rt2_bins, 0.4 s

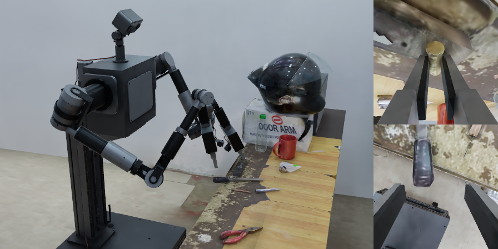R 511 -56 98, 23 9 -97, 37 -93 1, 45. L 574 164 37, 40 23 -89, -50 86 0, 9. Base. Camera 984 -1622 857, -33 88 -34, 93 36 0

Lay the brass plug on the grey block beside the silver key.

0 128 128 128 128 128 128 119 129 127 127 127 127 128 169 128 128 128
